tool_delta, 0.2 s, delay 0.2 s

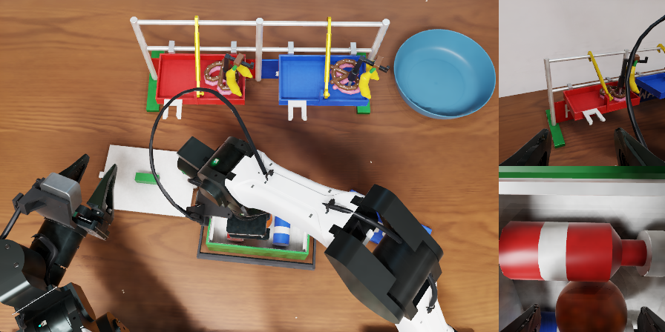R 10 859 206, 18 98 -2, 11 1 99, 59. L -223 662 231, 36 3 93, 93 0 -36, 41. Camera 901, -1 94 33, 100 1 0

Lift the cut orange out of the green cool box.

R499502500500500500498 L500500500500500500501
